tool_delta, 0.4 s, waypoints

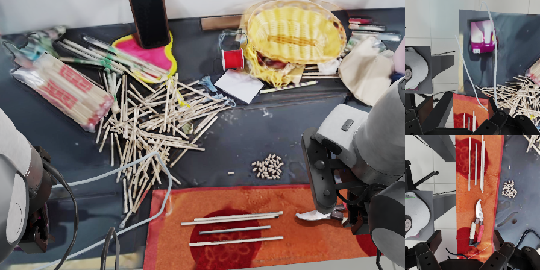R 238 801 241, -2 100 -2, -10 2 99, 88. L -243 754 206, 1 100 0, -9 0 100, 88. Camera 1027, 0 91 41, 100 0 0

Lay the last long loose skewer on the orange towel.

R457503478498497502501 L500500500500500500500
